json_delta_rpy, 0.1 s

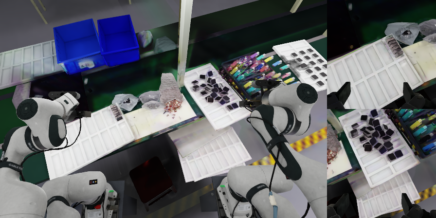R 352 -444 379, 43 3 -90, -7 -99 -7, 89. L 344 429 376, 44 0 -90, -4 -100 -2, 89. Camera -104 3 1147, 52 0 -86, -4 -100 -2

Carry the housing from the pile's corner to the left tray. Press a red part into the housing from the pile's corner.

{"right": {"position": {"x": 5.0, "y": 1.2, "z": -5.4}, "rotation": {"roll": 1.5, "pitch": 0.6, "yaw": -1.3}}, "left": {"position": {"x": 1.5, "y": -8.8, "z": -6.8}, "rotation": {"roll": 0.4, "pitch": 0.6, "yaw": -0.8}}}
